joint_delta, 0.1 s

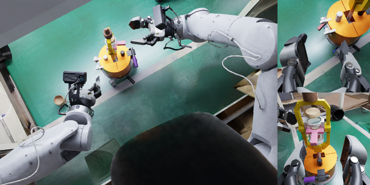R joints 31 -69 -81 -76 0 -37 -71, 530 -91 335, 28 96 -2, 96 -28 -2, 62. L joints -20 -38 39 -129 -18 44 13, 450 110 266, 79 -36 -50, -41 -91 0, 51. Camera 192 19 1037, 18 -7 -98, -37 -93 0

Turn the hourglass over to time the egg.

R484511517534482489496499 L500500500500500500500499
